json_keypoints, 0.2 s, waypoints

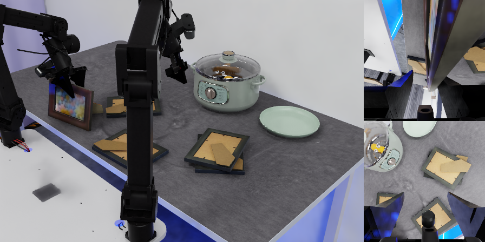R 331 -123 271, 46 -8 -88, -59 -77 -24, 79. L 213 233 121, -4 -63 -78, 97 18 -19, 40. Camera -496 -897 772, 63 59 -50, 68 -73 1
{"right": {"points": [276.2, -113.1, 377.6, 360.7, -84.8, 283.1, 301.7, -161.3, 259.7]}, "left": {"points": [217.9, 308.4, 214.3, 242.2, 238.5, 115.3, 184.6, 228.1, 126.4]}}

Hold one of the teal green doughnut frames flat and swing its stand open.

{"right": {"points": [276.2, -113.1, 377.6, 361.0, -84.4, 283.3, 301.5, -161.6, 259.7]}, "left": {"points": [217.3, 308.7, 217.7, 252.6, 240.3, 116.8, 173.5, 225.2, 132.9]}}
